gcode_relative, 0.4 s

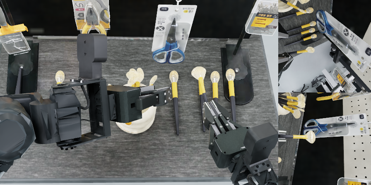R 492 -132 168, 91 38 -19, 37 -93 -6, 7. L 488 -12 240, 49 -72 -49, -39 -68 61, 36. Camera 153 29 875, 47 -1 -88, 3 -100 3

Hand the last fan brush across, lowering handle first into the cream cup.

T1 G91 G1 X-11.7 Y36.3 Z23.7 A1.8 B-6.4 C3.7 S0.0
T2 G91 G1 X10.5 Y-19.8 Z-7.5 A-3.2 B2.7 C-2.3 S36.9
